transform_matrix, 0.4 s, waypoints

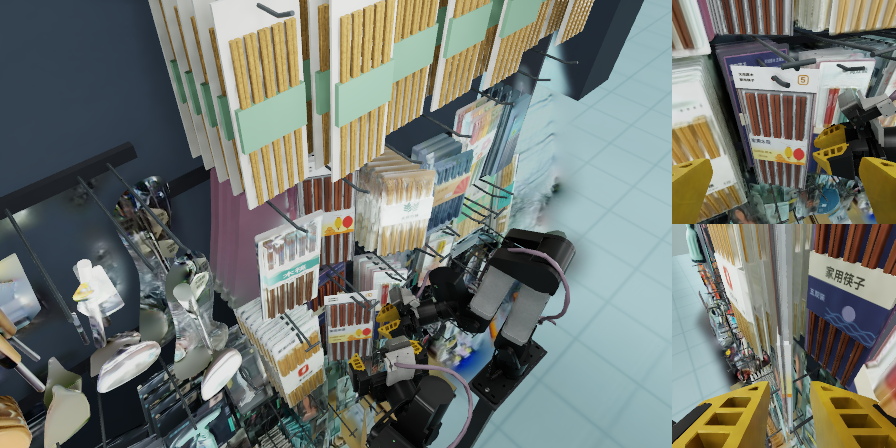R 259 -64 868, 54 78 -31, 82 -58 -2, 24. L 165 47 1002, 90 -40 -18, -40 -92 0, 94. Camera -123 422 1876, 51 -45 -73, -66 -75 0
right matrix: 0.191 0.816 0.545 0.259 0.242 -0.577 0.780 -0.064 0.951 -0.017 -0.308 0.868; gripper: 0.024
left matrix: 0.167 -0.402 0.900 0.165 -0.070 -0.916 -0.395 0.047 0.983 0.003 -0.181 1.002; gripper: 0.094

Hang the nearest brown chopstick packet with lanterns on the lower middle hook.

right matrix: 0.184 0.849 0.495 0.245 0.276 -0.528 0.803 -0.071 0.943 -0.011 -0.331 0.870; gripper: 0.026
left matrix: 0.167 -0.402 0.900 0.165 -0.072 -0.916 -0.396 0.047 0.983 0.001 -0.182 1.002
